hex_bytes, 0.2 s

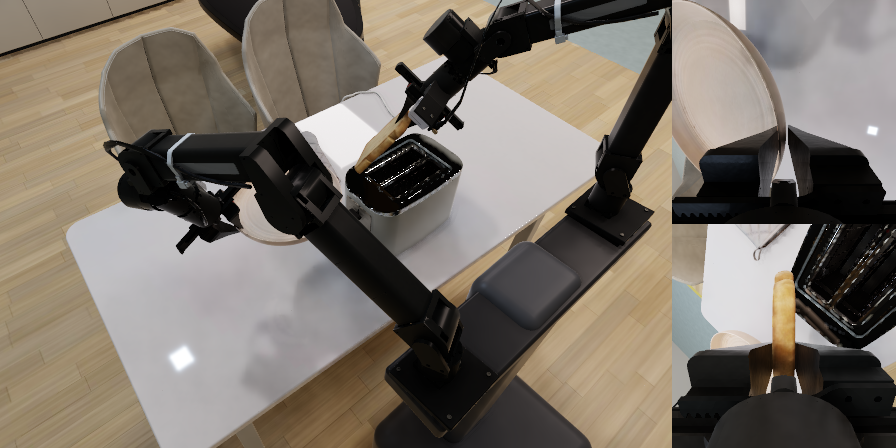R 129 576 732, -61 80 1, 74 57 -35, 15. L -191 673 544, 40 86 31, -68 51 -53, 8. Camera 911, -1 77 63, 100 1 0

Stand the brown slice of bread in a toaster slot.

82D84E7EE6D28D5912FFF800800800800800800FED
